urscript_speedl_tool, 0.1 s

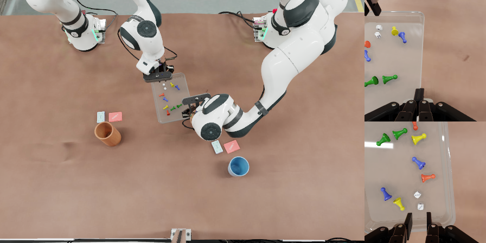R -117 981 590, 6 100 1, -99 6 -10, 26. L 34 1008 443, -14 78 60, 97 0 23, 2. Camera 1037, -2 94 35, 100 2 0

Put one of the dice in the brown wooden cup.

speedl(in_tool([-0.001, 0.004, 0.017, 0.00, 0.00, 0.00]), a=5) # right
rq_move(183) # right
speedl(in_tool([0.000, 0.000, 0.000, 0.00, 0.00, 0.00]), a=5) # left
rq_move(254) # left
